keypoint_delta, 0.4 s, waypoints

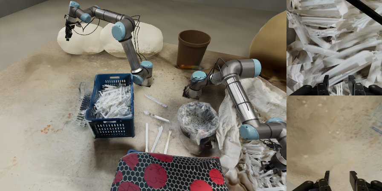R -707 674 1371, -47 87 -15, 47 10 -87, 42. L 711 920 291, 15 99 -3, 97 -15 -19, 41. Camera 1066, 0 72 69, 100 0 0

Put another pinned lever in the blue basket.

R500500500502500496498500504 L388435565486507504475498500
